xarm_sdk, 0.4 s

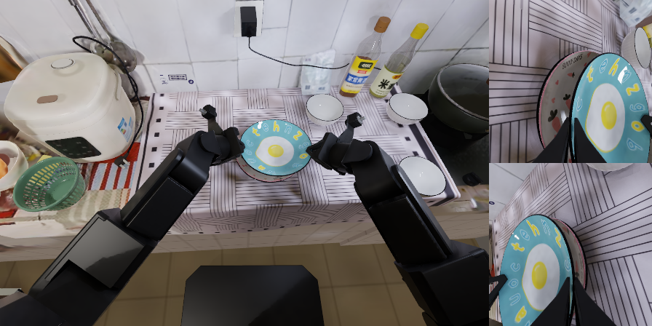R 532 -148 83, 58 42 -69, -16 -78 -61, 4. L 549 39 81, 50 -53 -69, 2 -79 61, 5. Base. Camera 219 27 572, 49 0 -87, 0 -100 -1
right.set_servo_cartesian([531.9, -148.1, 83.4, -138.8, -22.8, -30.3])
right.set_gripper_position(35)
left.set_servo_cartesian([548.6, 38.5, 80.9, 138.3, -22.7, 20.1])
left.set_gripper_position(39)
base.move(0.0, 0.0, 0.0)

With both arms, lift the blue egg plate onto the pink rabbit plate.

right.set_servo_cartesian([537.0, -140.8, 70.6, -138.9, -22.6, -30.2])
right.set_gripper_position(0)
left.set_servo_cartesian([554.5, 45.2, 68.9, 138.3, -22.7, 20.1])
left.set_gripper_position(0)
